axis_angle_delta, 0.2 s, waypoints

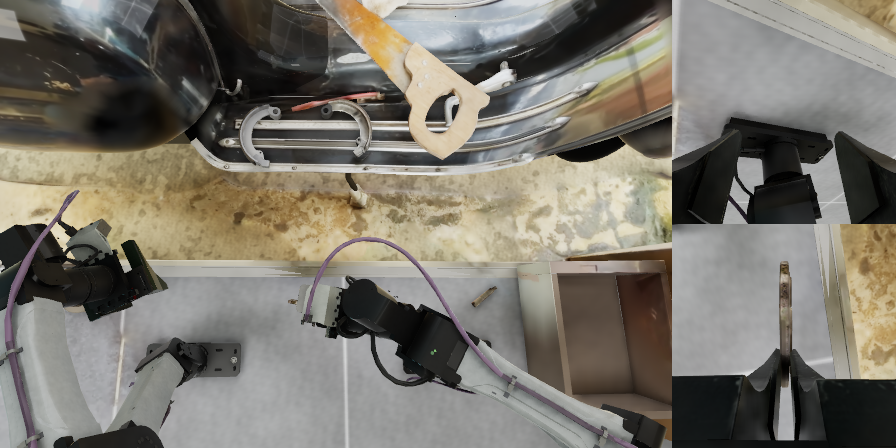R 113 -11 142, 11 72 -68, 99 -17 -3, 7. L 144 348 126, 15 -12 -98, 41 -90 17, 77. Camera 146 -1 824, 19 -4 -98, -1 -100 4

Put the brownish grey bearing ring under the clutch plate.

right position: -1.0 0.1 0.3; rotation: 0.08 0.80 -0.60 28.0; gripper: 0.0
left position: -0.6 4.1 -2.0; rotation: 0.78 0.57 0.24 3.5; gripper: 8.2
